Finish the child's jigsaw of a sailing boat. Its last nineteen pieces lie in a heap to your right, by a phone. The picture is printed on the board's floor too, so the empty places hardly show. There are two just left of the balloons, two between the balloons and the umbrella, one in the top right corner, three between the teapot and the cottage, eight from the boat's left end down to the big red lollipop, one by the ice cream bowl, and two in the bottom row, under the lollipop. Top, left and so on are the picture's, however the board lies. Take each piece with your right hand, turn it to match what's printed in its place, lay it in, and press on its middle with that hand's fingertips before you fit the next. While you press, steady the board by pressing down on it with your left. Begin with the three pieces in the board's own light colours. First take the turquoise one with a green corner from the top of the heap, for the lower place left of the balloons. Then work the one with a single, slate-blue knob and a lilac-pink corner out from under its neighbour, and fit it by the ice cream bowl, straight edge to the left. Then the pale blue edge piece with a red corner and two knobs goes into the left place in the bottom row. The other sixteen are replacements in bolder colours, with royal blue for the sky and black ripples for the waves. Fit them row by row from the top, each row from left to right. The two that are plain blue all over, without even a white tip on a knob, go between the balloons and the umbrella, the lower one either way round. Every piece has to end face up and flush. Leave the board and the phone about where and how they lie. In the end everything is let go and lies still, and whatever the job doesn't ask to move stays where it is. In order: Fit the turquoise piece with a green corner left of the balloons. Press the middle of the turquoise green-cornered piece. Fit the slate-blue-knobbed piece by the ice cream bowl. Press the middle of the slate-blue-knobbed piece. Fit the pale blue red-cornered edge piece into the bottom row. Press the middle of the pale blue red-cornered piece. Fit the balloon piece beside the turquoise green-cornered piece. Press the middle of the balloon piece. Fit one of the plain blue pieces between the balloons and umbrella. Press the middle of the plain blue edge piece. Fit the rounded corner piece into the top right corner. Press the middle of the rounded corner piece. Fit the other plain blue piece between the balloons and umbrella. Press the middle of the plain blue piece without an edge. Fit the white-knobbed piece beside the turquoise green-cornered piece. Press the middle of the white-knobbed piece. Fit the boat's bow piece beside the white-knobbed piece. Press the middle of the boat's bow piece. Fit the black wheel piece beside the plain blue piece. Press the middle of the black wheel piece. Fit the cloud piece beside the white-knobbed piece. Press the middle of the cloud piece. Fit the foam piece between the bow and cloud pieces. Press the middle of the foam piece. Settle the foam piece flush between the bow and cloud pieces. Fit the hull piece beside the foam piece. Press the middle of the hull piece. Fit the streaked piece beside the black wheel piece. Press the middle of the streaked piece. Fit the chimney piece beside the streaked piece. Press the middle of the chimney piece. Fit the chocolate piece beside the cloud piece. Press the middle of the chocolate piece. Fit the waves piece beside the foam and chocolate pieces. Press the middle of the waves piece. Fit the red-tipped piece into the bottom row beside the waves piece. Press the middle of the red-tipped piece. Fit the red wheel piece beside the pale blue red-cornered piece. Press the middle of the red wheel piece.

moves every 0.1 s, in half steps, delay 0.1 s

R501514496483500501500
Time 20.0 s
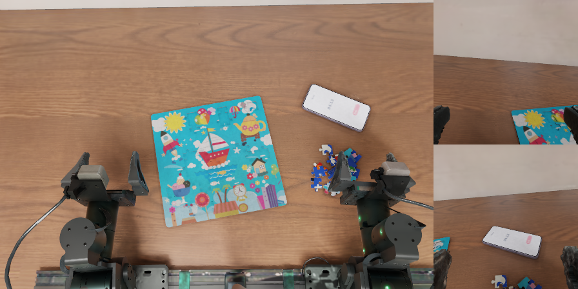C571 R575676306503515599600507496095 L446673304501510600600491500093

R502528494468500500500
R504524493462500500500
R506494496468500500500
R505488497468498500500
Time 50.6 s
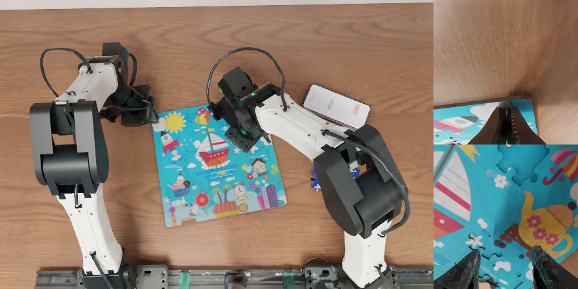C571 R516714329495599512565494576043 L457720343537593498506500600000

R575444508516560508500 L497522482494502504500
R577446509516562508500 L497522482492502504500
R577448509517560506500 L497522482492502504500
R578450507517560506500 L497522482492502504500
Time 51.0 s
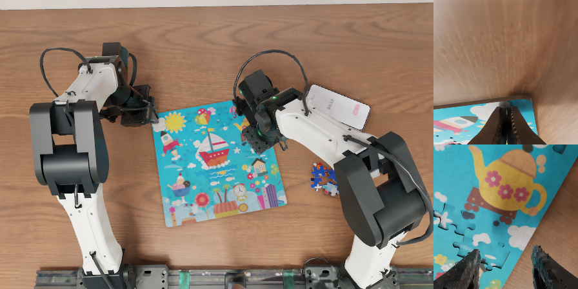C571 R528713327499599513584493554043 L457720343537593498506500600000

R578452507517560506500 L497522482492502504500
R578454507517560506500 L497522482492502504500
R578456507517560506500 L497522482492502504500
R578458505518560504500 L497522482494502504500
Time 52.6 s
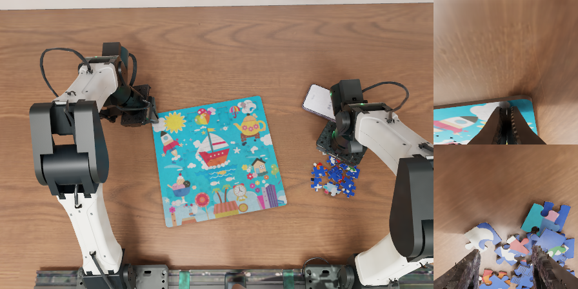C571 R574716319513599505584492446043 L457720343537593498506500600000

R542480506516534495500 L497522482494502504500
R542484506515534494500 L497522482492502504500
R539484504512530496500 L497522482492502504500
R535486503512534496500 L497522482492502504500
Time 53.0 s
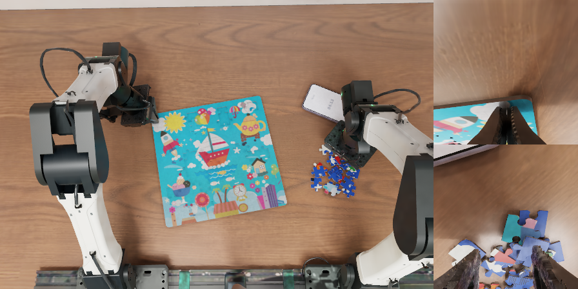C571 R579717319514599505574493433043 L457720343537593498506500600000

R530490504510538495500 L497522482492502504500
R527492503510538495500 L497522482492502504500
R524494504510528495500 L497522482492502504500
R521492507510518495500 L497522482492502504500
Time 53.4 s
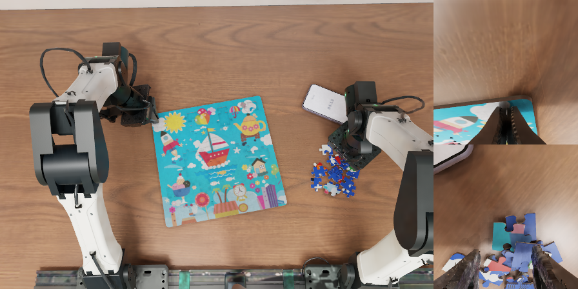C571 R581718318515599504563493423043 L457720343537593498506500600000

R519492506510512495500 L497522482492502504500
R518494504508508494500 L497522482492502504500
R518488502508506494500 L497522482494502504500
R518486502506506494500 L497522482492502504500
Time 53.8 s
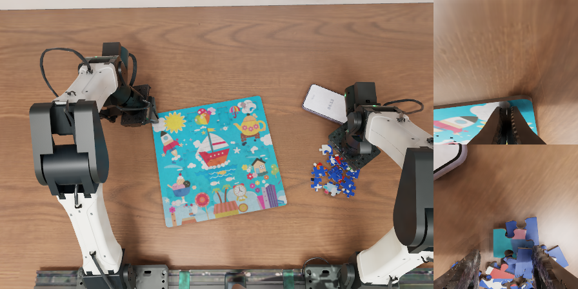C571 R581720319515599504560494420043 L457720343537593498506500600000

R518484502508506494500 L497522482492502504500
R518484504508506494500 L497522482492502504500
R518484504508504494500 L497522482492502504500
R518484504508504494500 L497522482492502504500
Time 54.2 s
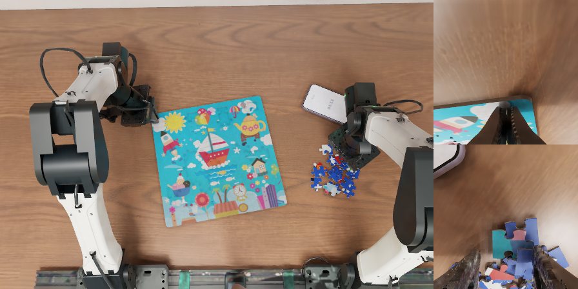C571 R581720319515599504559494420043 L457720343537593498506500600000

R516484503506504494500 L497522482492502504500
R512484502506502496500 L497522482492502504500
R507484504505502497500 L497522482492502504500
R502486507 L497522482492502504500
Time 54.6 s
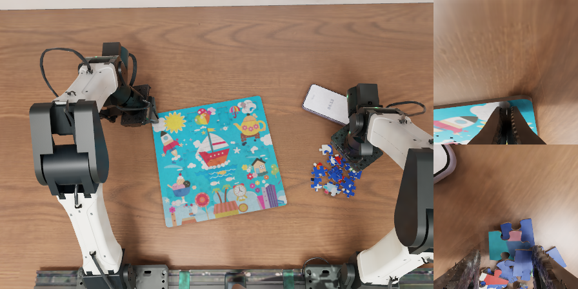C571 R583720318518598505558494419043 L457720343537593498506500600000

R498490506 L497522482492502504500
R499494504 L497522482492502504500
R497496503 L497522482492502504500
R497498503 L497522482492502504500
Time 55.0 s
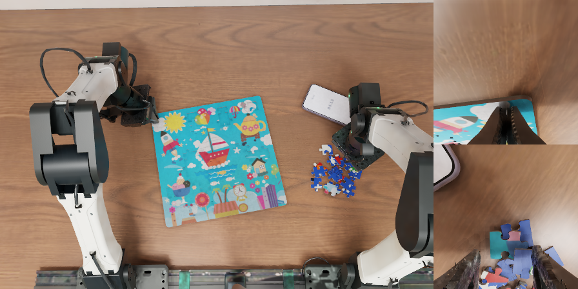C571 R583718319518598506557495418043 L457720343537593498506500600000

L497522482492502504500
L497522482492502504500
L497522482492502504500
L497522482492502504500
L497522482492502504500
L497522482492502504500
L497522482492502504500
L497522482492502504500
R499498504502482501491 L497522482492502504500
R499496504500466500491 L497522482492502504500
R497496503500452500495 L497522482492502504500
R499500497498446499500 L497522482492502504500
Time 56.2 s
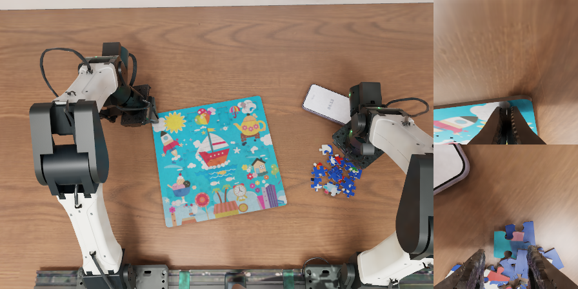C571 R583717320518598509563496423035 L457720343537593498506500600000

R501504492496442499500 L497522482492502504500
R499506489494440500500 L497522482492502504500
R499506491494438500500 L497522482492502504500
R497506491496438501500 L497522482492502504500
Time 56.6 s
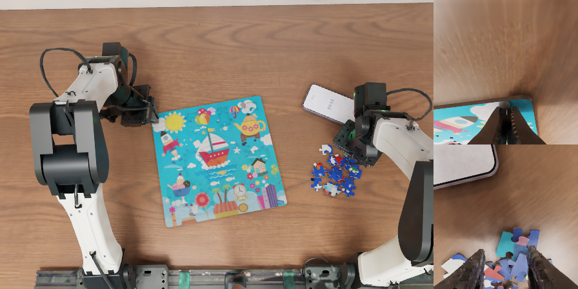C571 R583716321515598513581496442035 L457720343537593498506500600000

R497508491496438499500 L497522482492502504500
R495508490496438499500 L497522482492502504500
R496508492496438499500 L497522482492502504500
R496508492496438501500 L497522482492502504500
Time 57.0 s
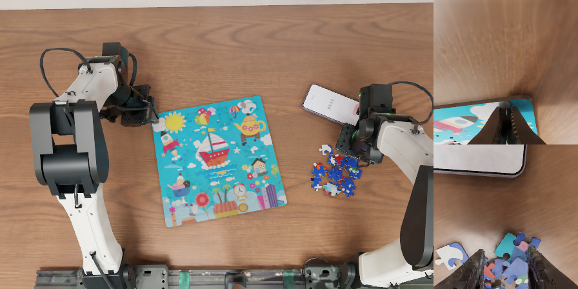C571 R583716322511598517594495466035 L457720343537593498506500600000

R494508492496436501500 L497522482492502504500
R494506494496436499500 L497522482492502504500
R492506493498436499500 L497522482492502504500
R493506496500438500500 L497522482492502504500
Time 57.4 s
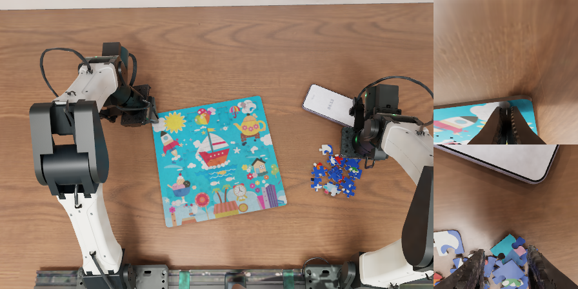C571 R583716322507598518600494494035 L457720343537593498506500600000

R493506496499438502500 L497522482492502504500
R494506494497438501500 L497522482492502504500
R491506495497436501500 L497522482492502504500
R491506497499436502500 L497522482492502504500
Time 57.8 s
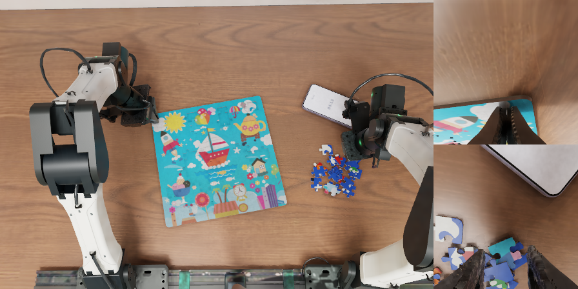C571 R583715323502598519597493522035 L457720343537593498506500600000

R492506497499436502500 L497522482492502504500
R494506500499436502500 L497522482492502504500
R494510500499452502500 L497522482492502504500
R492516504499470504500 L497522482494502504500
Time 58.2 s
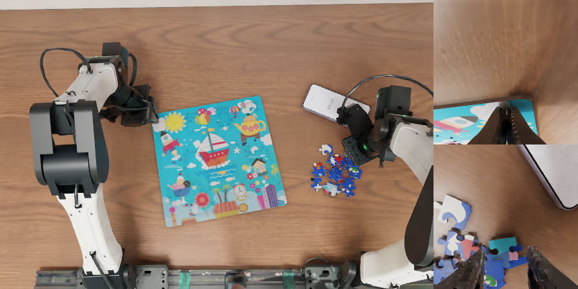C571 R583715322498598519587493548035 L457720343537593498506500600000

R494518504499482504500 L497522482492502504500
R494520504499490504500 L497522482492502504500
R496518505499492504500 L497522482492502504500
R496518501498494506500 L497522482492502504500
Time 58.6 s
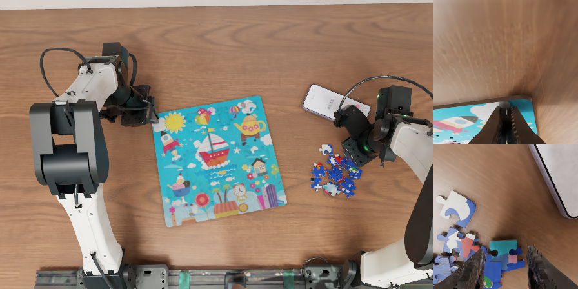C571 R583716322496598519583492555035 L457720343537593498506500600000

R496518501496496505500 L497522482492502504500
R496516501496496505500 L497522482492502504500
R496516499496496505500 L497522482492502504500
R496514501498496506500 L497522482492502504500
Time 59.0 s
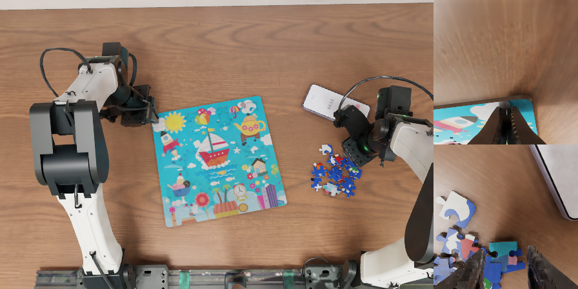C571 R583716322496598519583493556035 L457720343537593498506500600000

R497510501 L497522482492502504500
R497506503 L497522482492502504500
R499502502 L497522482492502504500
L497522482492502504500
